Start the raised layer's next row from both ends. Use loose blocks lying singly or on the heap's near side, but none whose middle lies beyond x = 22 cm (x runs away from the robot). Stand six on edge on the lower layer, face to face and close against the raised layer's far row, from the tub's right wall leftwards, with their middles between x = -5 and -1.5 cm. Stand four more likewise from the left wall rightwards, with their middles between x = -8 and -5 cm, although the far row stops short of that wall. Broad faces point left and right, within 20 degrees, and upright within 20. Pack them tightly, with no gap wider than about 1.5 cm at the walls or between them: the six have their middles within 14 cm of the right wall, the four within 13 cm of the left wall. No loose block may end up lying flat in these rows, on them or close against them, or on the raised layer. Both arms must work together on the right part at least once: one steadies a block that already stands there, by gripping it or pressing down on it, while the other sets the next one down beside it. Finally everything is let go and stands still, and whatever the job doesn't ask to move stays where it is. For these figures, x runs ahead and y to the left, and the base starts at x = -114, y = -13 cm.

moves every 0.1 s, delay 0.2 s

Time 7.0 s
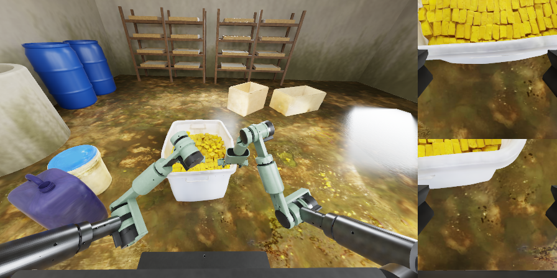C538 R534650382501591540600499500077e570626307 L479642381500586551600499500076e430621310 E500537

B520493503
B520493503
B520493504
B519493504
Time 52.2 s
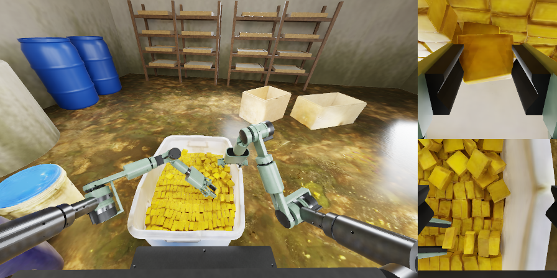C538 R532652382500591541600499501077e569628307 L513693364573566482508518598035e403618322 E500537

L512513493
L511508495
L509504498
L508502499
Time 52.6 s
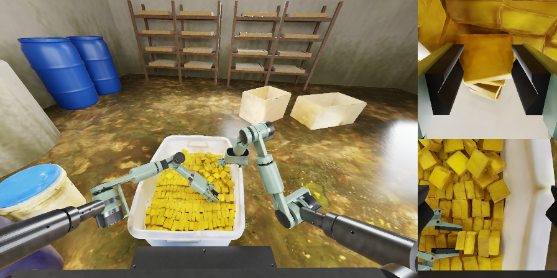C538 R532652382500591541600499501077e569628307 L518698362573565481508519598035e410618320 E500537

L506501500
L504500500
L502500501500500500514
L501500503500500500514
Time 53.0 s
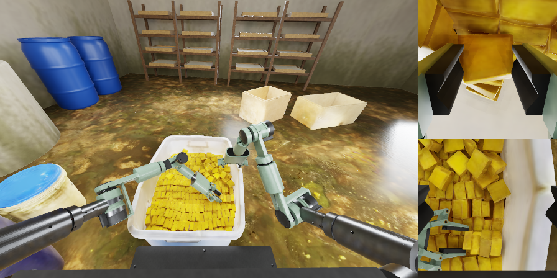C538 R532652382500591541600499501077e569628307 L520698362573565482508519598035e413617320 E500537

L501500502500500500512
L501499500500500500505
hold
hold
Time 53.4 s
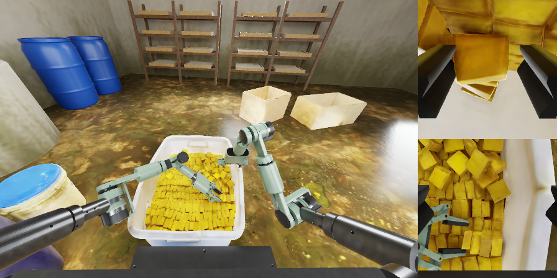C538 R532652382500591541600499501077e569628307 L520699363573566482508518598046e414617321 E500537

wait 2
L500497500
L500494501
L499486503
L499480504502501500500
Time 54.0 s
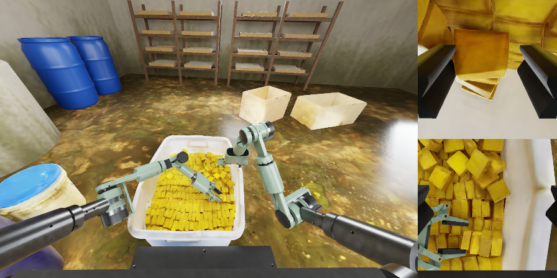C538 R532652382500591541600499501077e569628307 L520698363573566482508518598046e412617321 E500537

L498479506511505500507
L494481510518508501507
L490486513528513502510
L489488516536517503507
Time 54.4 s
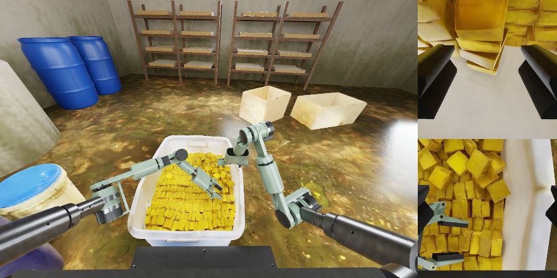C538 R532652382500591541600499501077e569628307 L520688365572568486514505599050e406616322 E500537

L488492517538519506505
L487494517538520508500
L488496517537522510500
L488498517536522512500
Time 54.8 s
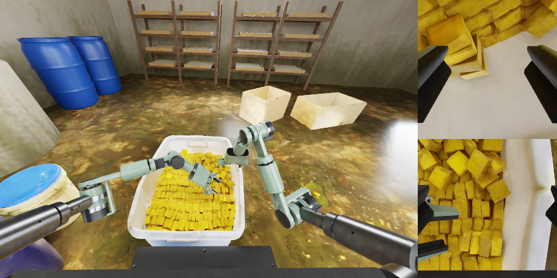C538 R532652382500591541600499501077e569628307 L515684371565576507542457580055e396616324 E500537

L488499517535522514500e496499501
L488501518534522516500e499500500
L489504517533522519500
L489506516532523521500
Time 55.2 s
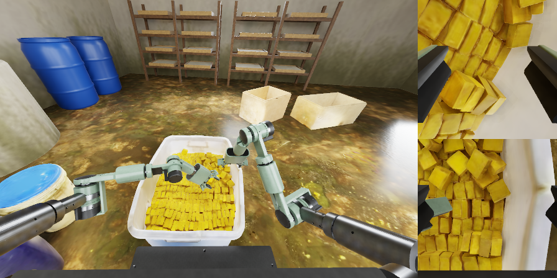C538 R532652382500591541600499501077e569628307 L510684378554579529572439532055e393614325 E500537

L489507517530523523500
L488509517528522525500
L490509515525520524500
L492509514522518523500e518500500
